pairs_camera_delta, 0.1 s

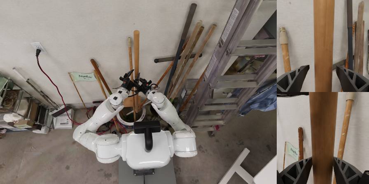R -15 -90 1155, -62 -62 48, 78 -55 30, 31. L -18 -132 1056, 49 -77 41, 87 43 -22, 48. Camera 2003, -1 -49 -87

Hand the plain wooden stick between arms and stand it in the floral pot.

R: position x=+0 y=+0 z=+0 rotation rx=+0.0 ry=+0.0 rz=+0.0 grip=-31 | L: position x=+5 y=-6 z=+5 rotation rx=+0.0 ry=+0.0 rz=+0.2
